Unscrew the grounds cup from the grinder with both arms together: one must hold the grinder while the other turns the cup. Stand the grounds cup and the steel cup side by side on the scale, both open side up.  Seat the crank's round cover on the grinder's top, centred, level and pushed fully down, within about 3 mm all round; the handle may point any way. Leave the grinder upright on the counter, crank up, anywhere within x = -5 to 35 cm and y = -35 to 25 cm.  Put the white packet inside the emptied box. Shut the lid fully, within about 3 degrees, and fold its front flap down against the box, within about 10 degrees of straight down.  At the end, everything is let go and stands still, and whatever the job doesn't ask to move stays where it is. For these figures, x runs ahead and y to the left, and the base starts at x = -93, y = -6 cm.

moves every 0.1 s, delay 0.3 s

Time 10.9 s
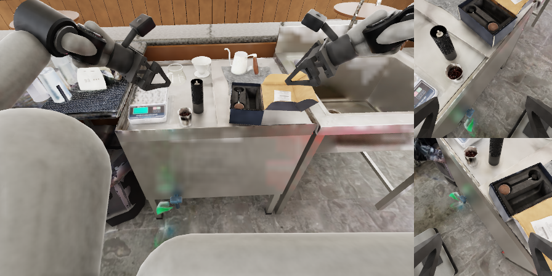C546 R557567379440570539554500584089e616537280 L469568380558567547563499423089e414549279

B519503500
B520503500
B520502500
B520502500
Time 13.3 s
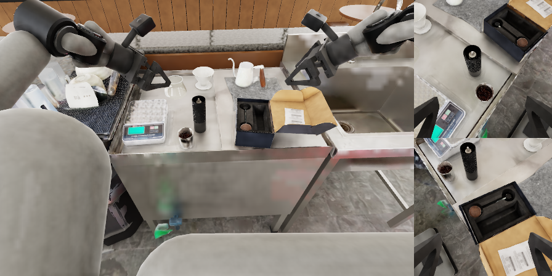C545 R557569377440570539554500584089e617538278 L469569377558567547564499423089e414550276

B520503500
B520503500
B520503500
B519503500
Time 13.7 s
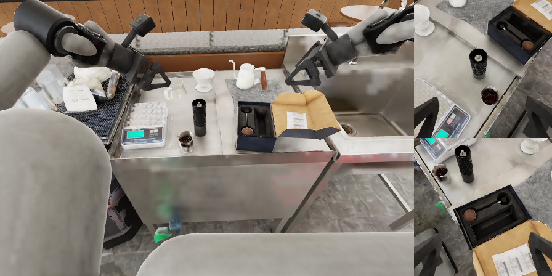C545 R554569380439570538553500585089e615539282 L466570380557567548564499424089e412551278

B519503500
B519503500
B519503500
B519503500
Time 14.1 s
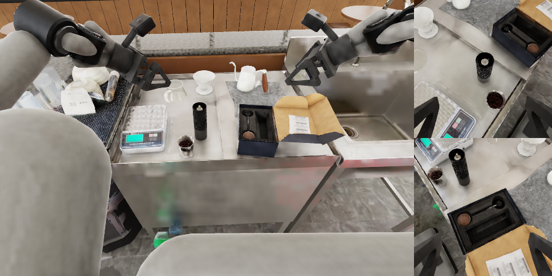C546 R555570377439570539554500584089e616539279 L467570377558567548564499423089e413552275

B519503500
B519503500
B520503500
B520503500
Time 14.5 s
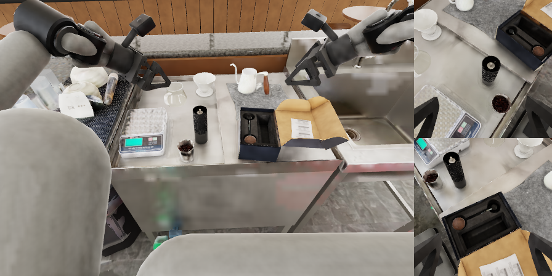C546 R555571378439570539554500584089e616540279 L468571377558567548564499423089e414553276

B520503500
B519503500
B519503500
B519503500
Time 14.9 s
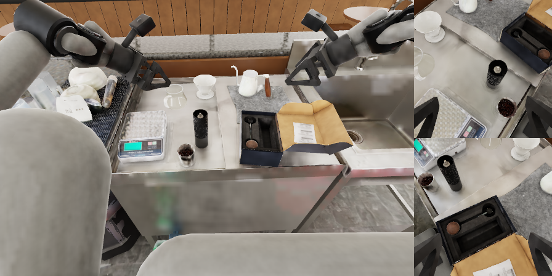C546 R555567375439570539553500585089e616537277 L467568375557567548564499424089e413549273

B519502500
B519502500
B519503500
B519503500
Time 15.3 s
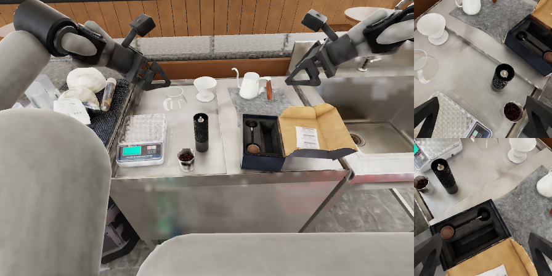C546 R559568375440570539554500584089e619537277 L471568375558567547564499423089e417549274

B520503500
B520503500
B520503500
B514503500
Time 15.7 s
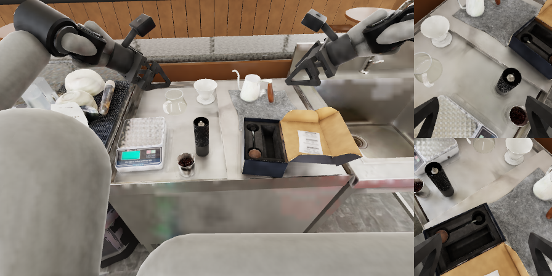C546 R558566380439570538553500585089e620536282 L470567378557567548565499424089e417548276

B509502500
hold
hold
hold
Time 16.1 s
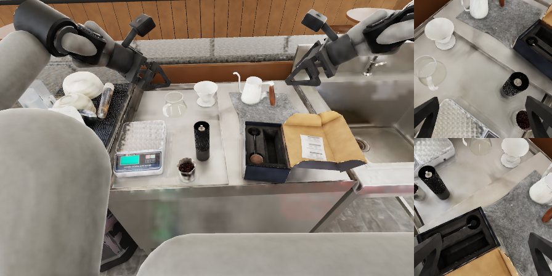C546 R559572376440570539555500584089e619542277 L471573377558567547563499423089e416554276

hold
R488507497500498500500 L499507501503497498500
R476515494501496501500 L499514501506494495500
R470518493501495502500 L500521499505494493500
R471518494501495502500 L501524498504494493500
R471517496502495501500 L500520500506494493500
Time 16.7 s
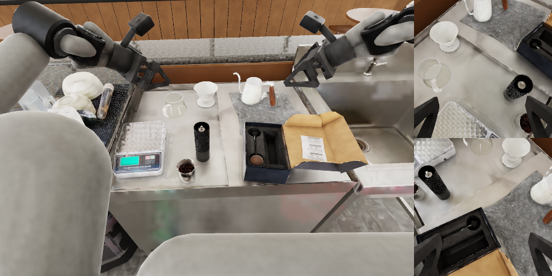C546 R555575374438569538552500585089e618543277 L471573377557562553567503425089e416558273

R470516495501495502500 L501518500506494493500
R470516494501496502500 L500520500505494493495
R470516495502496501500 L499518500506494493495
R471516494502495502500 L498517500506494494500
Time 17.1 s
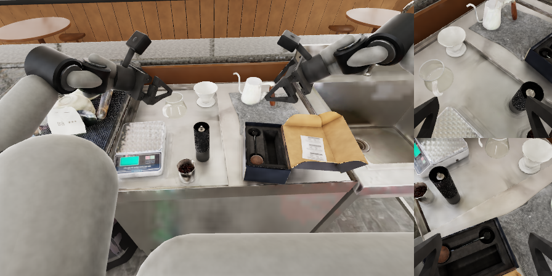C546 R543583371434568533546502589089e616550280 L470582377558553562573501431089e417570267

R471515495502495502500 L498518500506493495500
R471516495502496502500 L498518501506493494500
R471515495501496502500 L498516501506493494500
R472516496501496501500 L498510500503496497500e503506491
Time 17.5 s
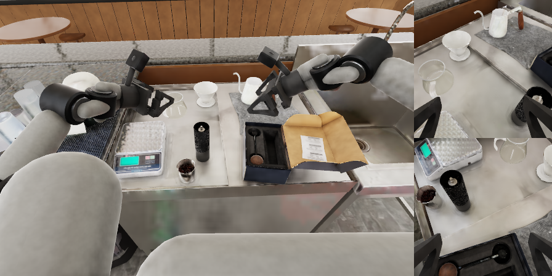C546 R532591369431566529540501592089e612556282 L471589377557542571578500437084e420580261

R472515497502496502500 L500503500e497497497
R475515498501497502500
R486510499 L500498501
R488506500501499501495
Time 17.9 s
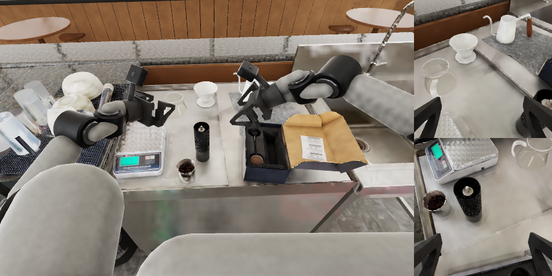C546 R518598365427564524532501595089e608562285 L470593377555535576581500442084e423586257

R488507501502499501495
R487509499
R490507500501499500500
R493504502
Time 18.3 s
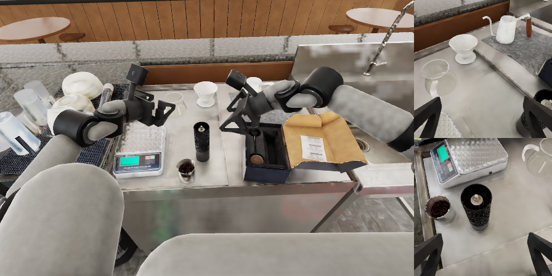C546 R512602364425563522529500596085e605566287 L470593377555535576581500442084e422585257

R494503501 Le496493500
R494503500500499501500 Le495492500
R495503501
R495504501 L499498500
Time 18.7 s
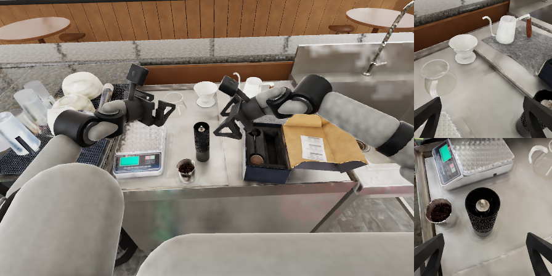C546 R509604364425562521527500596085e603568288 L471593377555535576581499442084e422585257

R494503500501499500500
R498502501
R501501502
hold
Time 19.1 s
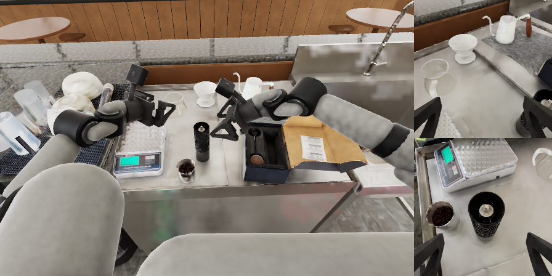C546 R507605363424562521526500596085e602569288 L470593377555535576581499442084e421583257

R501501502
hold
hold
hold
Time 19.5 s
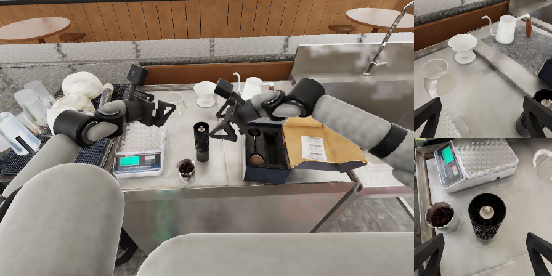C546 R507606364424562521526499596085e601569288 L470593377555535576581499442084e421583257

hold
R490510503
R481521506
R475525505
R476522507
R481514507500501501491
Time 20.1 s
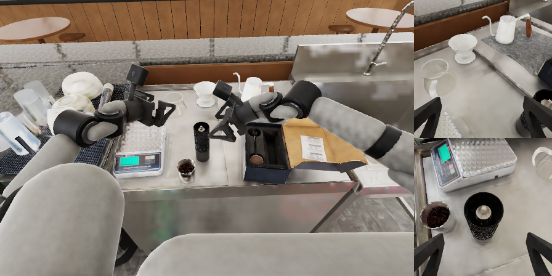C546 R504611365425562521526499596085e599571290 L470593377555535576581499442084e421583257

R485509505500501501491
R492502503501501500460
R498499502501501500460
R501498502501501500469
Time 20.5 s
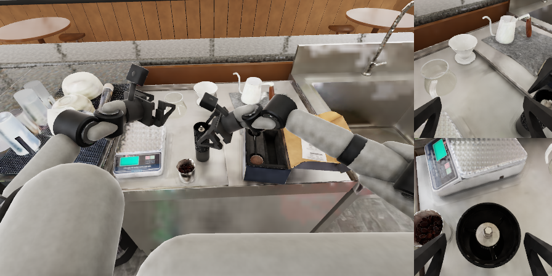C546 R496618367424562520526500597075e592576292 L470593377555535576581499442084e421583257

R501498501500500500482
R501498501500500500481
R501498502500500500481
R501493502
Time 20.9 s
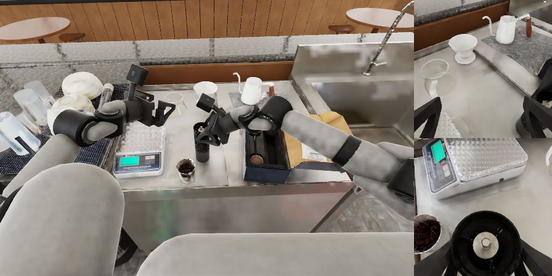C546 R495619367424562521526500596049e591576292 L470593377555535576581499442084e421583257

R501488501
R500477500 Le496493500
R500466501 Le496493500
R499455505
R498451508503499501490
R498456511503497501490
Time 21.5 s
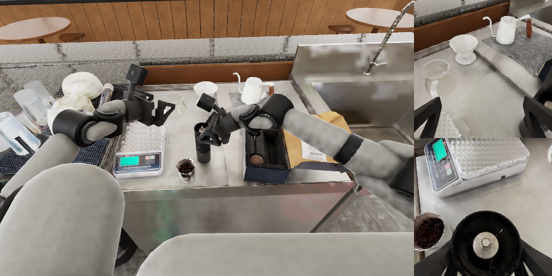C546 R497616366425564519527503596049e591574293 L470592377554535576582500442084e420582257

R499460513502495500490
R498463520501494501490 L512502498503496498500
R497462525502493501490 L523505496505492497500
R497463527503492501490 L532507492505491496500e514519496
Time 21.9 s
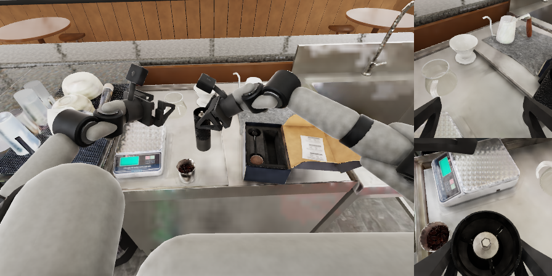C546 R496602369424563517523501597049e591568297 L470593377554535576581500442084e421583257

R496462526502491501490 L528507493505490497500e516519496
R495460526502490502490 L525504495506489498500
R495461526503491502490 L524503496506488497500
R495472516503495501490 L515500497503493498500
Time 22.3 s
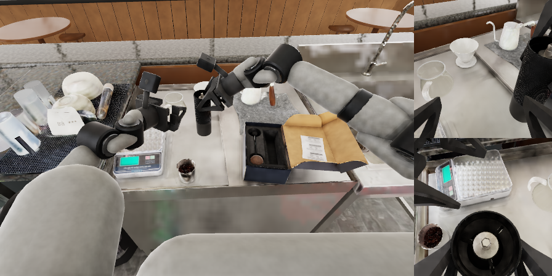C546 R497591380423563507511503599049e586559303 L481597375543527586589500455084e426590256

R494482505502498501490 L514499498503492498500
R495489499 L514500500505487500500e538529497
R496490500 L516501499503492498500e538528494
R498490501 L510501500502491498500
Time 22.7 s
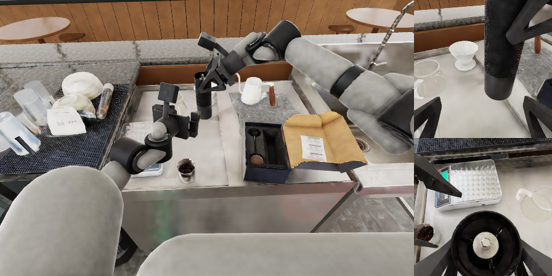C546 R497586385423563504506501600049e581554307 L488598374531521593595501468084e436598255

R498490501 L509500500502489500500
R498490500 L513501499502490499500e552525492
R497489500 L505500500501492499500e542518490
R498490501 L507502499500495498500
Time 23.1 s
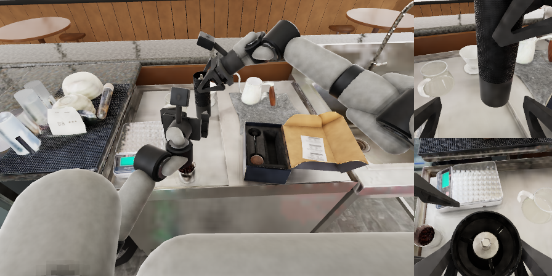C546 R497586385423563503506502600049e581554307 L494599373521518596598501479084e446605254

R498490501 L506501500501494499500
R498490501 L506501501501493499500e535509494
R498490501 L506501500501493499500
R498490501 L507503500501493499500
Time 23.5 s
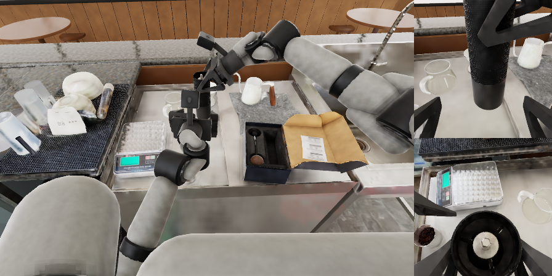C546 R497586385423563503506502600049e581554307 L496599373511516598599501489084e460611252

R498491501 L505502500501495500500e531504493
R498493500 L501500500500497499500e520502495
R499496500
R499497500
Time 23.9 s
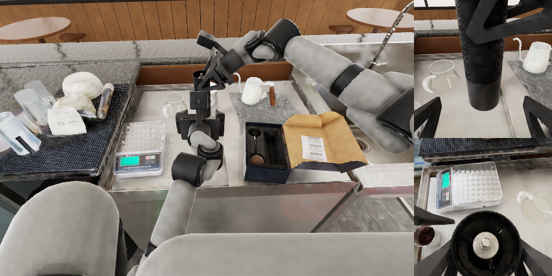C546 R496584386422563504506501600049e581553307 L498600373500514599600500500084e471614250

R499497500
R499497500
R500498500
R500498500
R500498500
hold
R500498500
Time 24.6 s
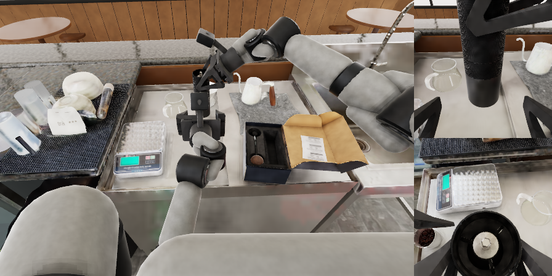C546 R496584386422563504505501600049e581553307 L498600373500515599600499500084e475614250

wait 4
L500502513
L501505526
L499504532e522497521
L499499528e526497517
L499498518
L497499513501499500490
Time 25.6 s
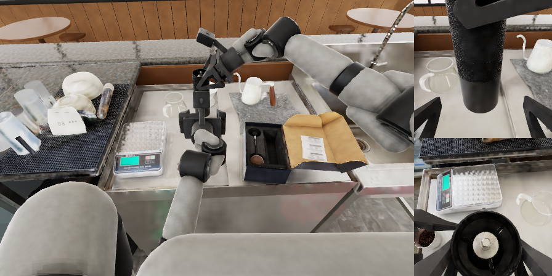C546 R496584386422562504505501600049e581553307 L499603381501516599600500499084e477614254

L496499513501499501490e512497508
L497499509501500500460e511498504
L498497503501500499460
L497500500500499500471
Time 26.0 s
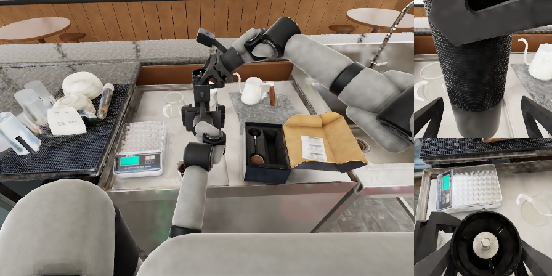C546 R496583386422562504505501600049e581553307 L500604388501515599600501499074e483613258

L499500500500500500482
L499500500500500500482
L499500500500500500482
L500499500500508500490
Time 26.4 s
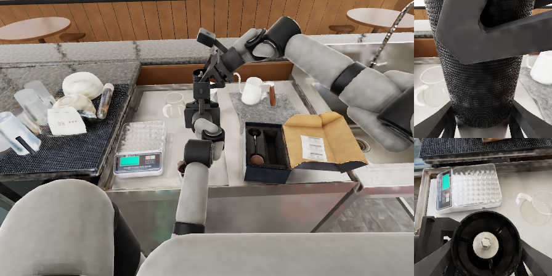C546 R496584386422563504506501600049e581553307 L499602389501514599600500499049e484613259

L501499500500516500490
L502502499499520500490
L502501499500520500490
L502501498500520500490
L502501498500520501490
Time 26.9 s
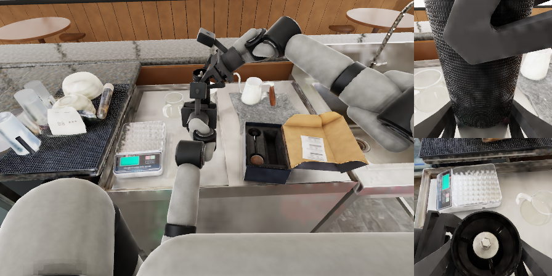C546 R496583386422563504506501600049e581553307 L500602389523514596597499477049e478613259

L502501498500520501490
L502501499500520500490
L502501499499520500490
L502502498499520500490
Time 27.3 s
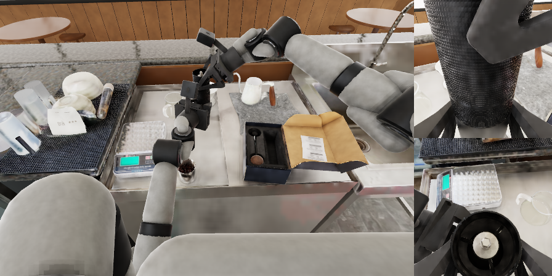C546 R496583386422562504505501600049e581553307 L500602388546514588589500454049e469612260

L502502498499520500490
L502501499500520500490
L502500498500520500490
L501500498500519500490
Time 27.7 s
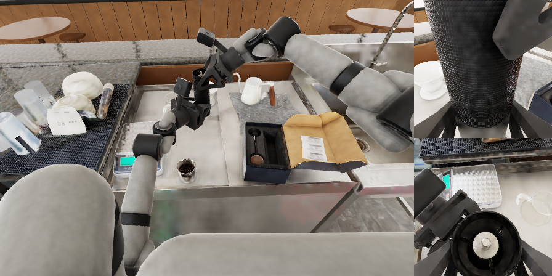C546 R496583386422562504505501600049e581553307 L501602388569514571572500430049e460609265

L501499498500520501490
L501499498500520501490
L501499498499520500490
L501499498499520500490
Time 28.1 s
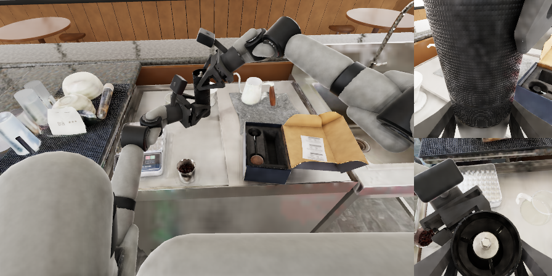C546 R496584386422563504505501600049e581553307 L502603387588514546546500411049e454602274

L501497499500520500490
L502493500502520499490
R503500501 L500489502502519499490
R503500501 L502490501502519499490
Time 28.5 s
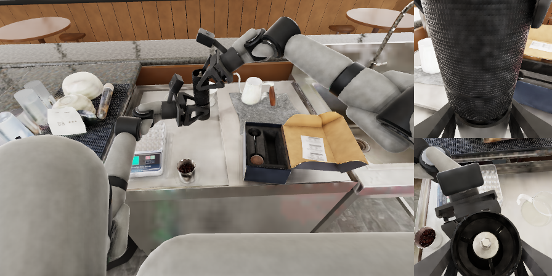C546 R495583385422562503505501600049e581553307 L502606385597516521521497402049e452595283

R503500501 L502492502502511499490e500471524
R503501501 L502494503501503499490e494482510
R503501501 L498499503
R502500501 L495504505
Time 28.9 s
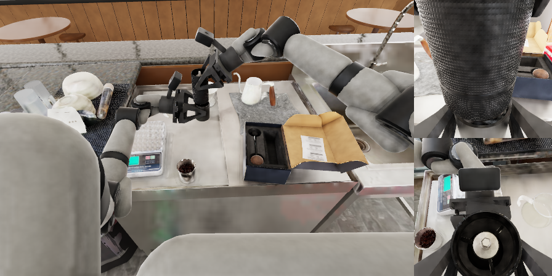C546 R495583385422562503505501600049e581553307 L503605384599514496496498400049e453586294

L498504503
R502500501 L499502503e496491503
R503501501 L499502503e496489504
R503501501 L498502504
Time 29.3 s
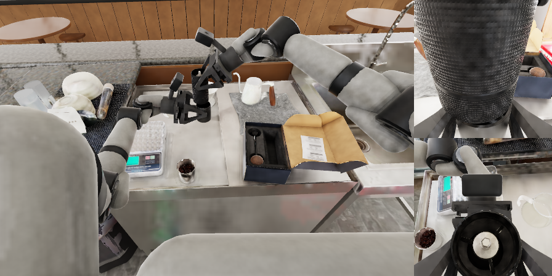C546 R495583385422562503505501600049e581553307 L502608384599514496496497400049e452582296

L496498505
L498496504
L498495504
L498495503
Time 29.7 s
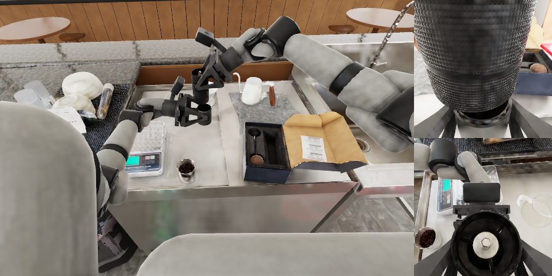C546 R495583385422562503505501600049e581553307 L503610384599514495495497400049e452580297

L498495503
L498496503
L498496503
L498496503
L498496503
L499496503
L500497502
L500497501
L499497501
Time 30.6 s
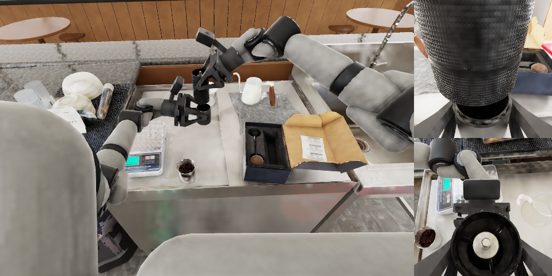C546 R496583385422562503505501600049e581553307 L502609384599514496496498400049e452580297

hold
hold
hold
hold
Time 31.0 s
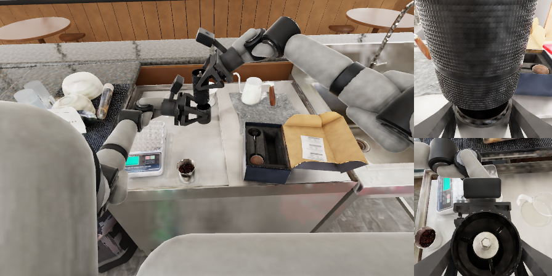C546 R496583385422562503505501600049e582553307 L502609385599514496497499400049e451581296

R505499493500503500490 L493500501500492501490
R510499487500506500490 L486500503500484501490
R515501484499508499490 L480506500499482501490
R517505484499508499490 L480514497497482501490
R514514487499507499490 L482513498498482500490
R511523490499506499490 L483507499499482500490
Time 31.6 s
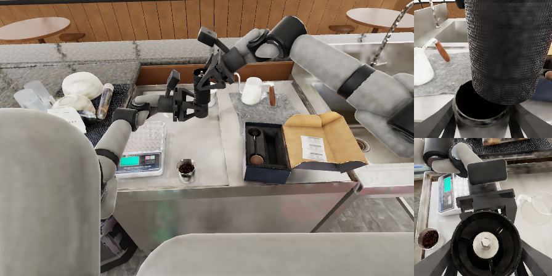C546 R499582380422562510512500599049e588555303 L497606387597514518518501402049e444585288

R507533494499503500490 L484505500499484500490
R502538496 L486505500499487500490
R501540500 L488505500498488500490
R501539501 L488504500499488500490
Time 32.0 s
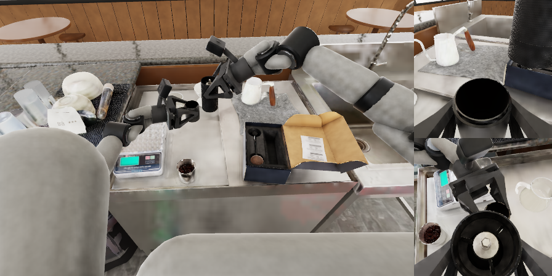C546 R503590377422561514517499599049e592560299 L490608388590513541542501409049e439590278

R499536501 L489505499499488500490
R498536500 L489505499498487500490
R498538500 L489505499499487500490
R498538500 L488504500499488500490
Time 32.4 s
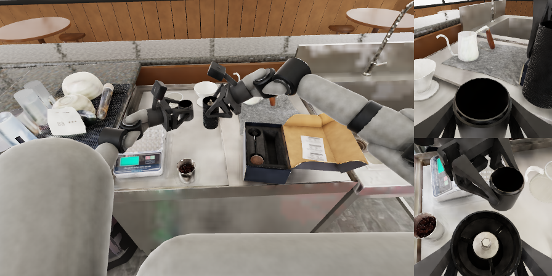C546 R503604376423562514517500599049e592566297 L486608389582513555555501417049e437593272

R498536500 L488505500499488500490
R497534499 L486504501499485500490
R497534499 L483504501499483500490
R496527499 L480507500499482500490
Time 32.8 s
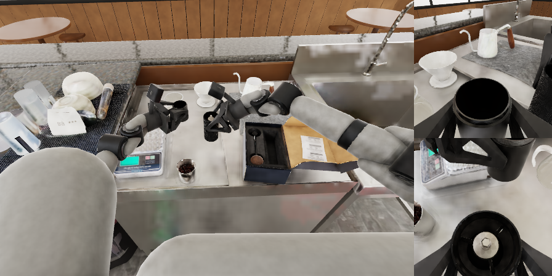C546 R503619376423562514517500599049e589572296 L481609390571513569570500429049e437596267

R496521498 L478508501499482500490
R497513500 L475511502499482501490
R496506500 L471511503499481501490
R496504499500501500514 L468512503500481500490
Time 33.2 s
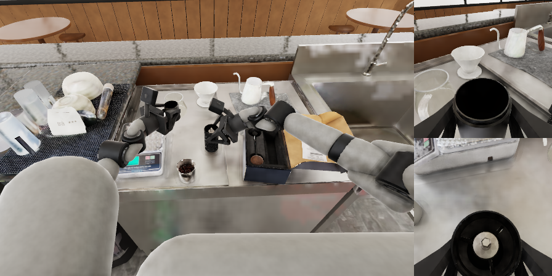C546 R504631376423562514518501598049e587576295 L472610391551514585586499449049e439599262

R499503500e497505498 L468512502500482500490
R500503500499501499523 L466514503499482500490e509505499
R500504497498500499513 L465514503499481500490
R505492494498499499506 L470513503500484501490
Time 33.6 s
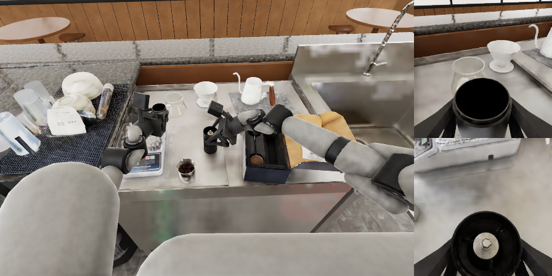C546 R499628378422561514517498599060e583574296 L455611393525514596597500475049e441600259

R511480494 L476512502500487501490
R517475495 L487515501500493500490
R520476497499499498500 L496513501
R521482497499495495500 L501510500
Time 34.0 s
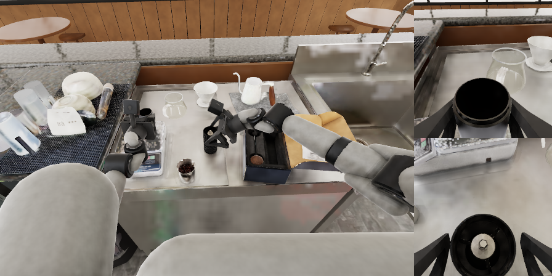C546 R499624376422561513516499599073e585573296 L443618393502515599600499498049e444602260

R522487497500492493500 L503507500e509504500
R523492498501489490494 L503504500499501501514e509504500
R523496499502486489494 L502503500
R522498499502484488493 L502504499499500501522
